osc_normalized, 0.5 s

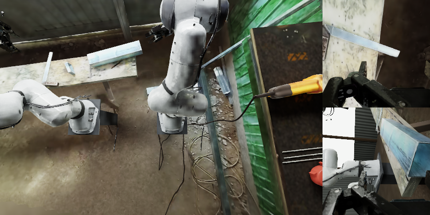R 446 -128 97, -39 91 -14, 17 -8 -98, 88. L 362 588 185, 0 1 -100, 96 27 0, 88. Camera -96 -218 946, 12 0 -99, 0 -100 0

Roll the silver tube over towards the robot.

[-0.001, 0.008, -0.267, 0.073, 0.160, -0.143, -1.00, 0.000, 0.000, 0.000, 0.000, 0.000, 0.000, -1.00]
